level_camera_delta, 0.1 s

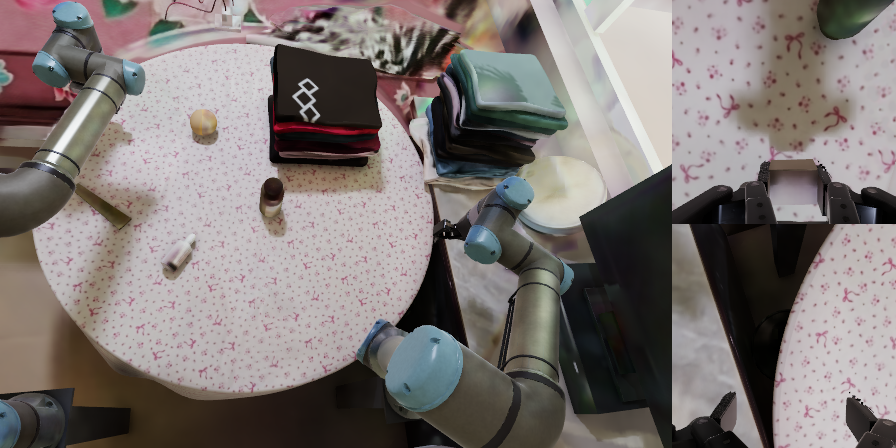R 541 971 422, 0 100 0, -98 0 21, 87. L -456 1083 829, 0 100 -1, -98 0 19, 38. Camera 1128, 19 89 42, 98 -21 0

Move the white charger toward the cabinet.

R500500500500500500501 L514474489501500500463
